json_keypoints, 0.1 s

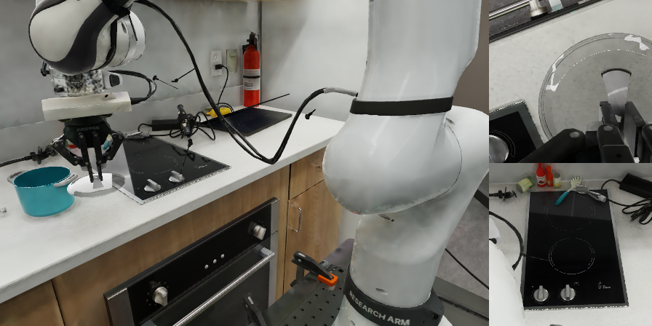R 538 187 300, 0 1 -100, 33 94 1, 12. Camera -107 419 587, 64 -67 -39, -72 -69 0
{"arm": {"points": [537.5, 185.9, 420.1, 532.5, 172.0, 300.0, 543.0, 202.1, 300.3]}}

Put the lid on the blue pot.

{"arm": {"points": [581.5, 204.4, 448.0, 577.7, 194.7, 328.0, 584.0, 213.7, 328.0]}}
